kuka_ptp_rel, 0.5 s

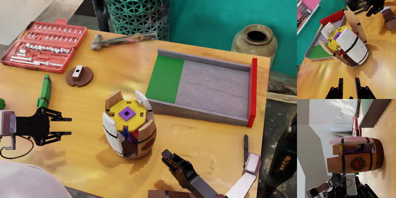R joints -27 8 15 -94 65 57 42, 322 -138 110, 62 79 -1, -2 0 -100, 17. L joints -57 73 105 -112 -17 -13 -2, 356 113 134, 41 -78 -47, -85 -15 -50, 25. Camera 12 -202 725, 60 17 -78, 19 -98 -8

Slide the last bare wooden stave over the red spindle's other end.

R: PTP_REL {A1 2.95, A2 -0.42, A3 -4.57, A4 -1.98, A5 5.53, A6 -1.45, A7 -13.64}
R: GRIP(0.0)
L: GRIP(25.0)
